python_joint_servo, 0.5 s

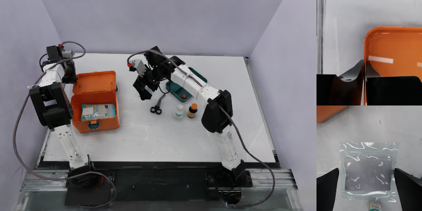R joints 40 129 126 -55 -21 -24, 378 73 163, 16 60 -79, 94 -33 -6, 82. L joints 19 119 97 -35 9 6, 480 448 102, 56 4 -83, 15 -99 6, 2. Camera -185 39 940, 52 -3 -85, -1 -100 3
right.servo_j([0.699, 2.253, 2.204, -0.959, -0.371, -0.411])
right.gripper.move(0.082)
left.servo_j([0.331, 2.080, 1.696, -0.612, 0.154, 0.111])
left.gripper.move(0.002)

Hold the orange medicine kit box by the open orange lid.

right.servo_j([0.684, 2.226, 2.206, -0.929, -0.366, -0.403])
right.gripper.move(0.068)
left.servo_j([0.156, 1.985, 1.593, -0.564, 0.152, 0.094])
left.gripper.move(0.000)
